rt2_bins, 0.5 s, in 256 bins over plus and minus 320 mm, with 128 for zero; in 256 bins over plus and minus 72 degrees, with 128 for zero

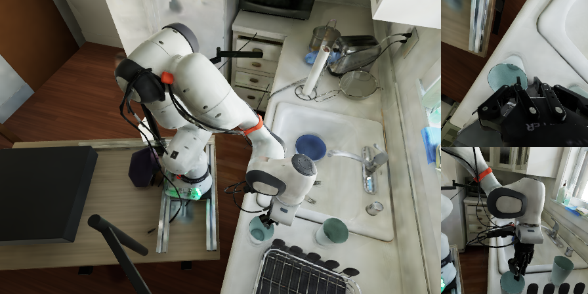R 282 -249 123, -9 -17 -98, 93 34 -14, 35. Camera 87 -469 981, 2 54 -84, 100 -4 0

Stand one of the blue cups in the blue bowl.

0 128 128 128 128 128 128 153
